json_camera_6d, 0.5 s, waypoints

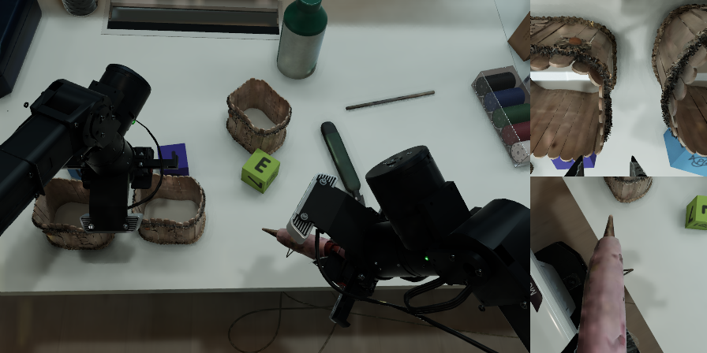R 75 95 625, -50 18 84, 47 -76 45, 21. L -210 6 797, -1 32 95, -100 0 -1, 26. Camera 851, 8 -45 -89
{"right": {"position": [0.075, 0.095, 0.625], "rotation": [-0.725, -0.621, -0.299, 0.469, -0.763, 0.445], "gripper": 0.021}, "left": {"position": [-0.210, 0.006, 0.797], "rotation": [0.003, 0.947, -0.323, -1.000, -0.002, -0.015], "gripper": 0.026}}

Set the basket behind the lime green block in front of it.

{"right": {"position": [0.075, 0.094, 0.625], "rotation": [-0.724, -0.622, -0.300, 0.470, -0.762, 0.445], "gripper": 0.000}, "left": {"position": [-0.118, -0.040, 0.795], "rotation": [0.710, 0.686, -0.156, -0.700, 0.712, -0.056], "gripper": 0.032}}
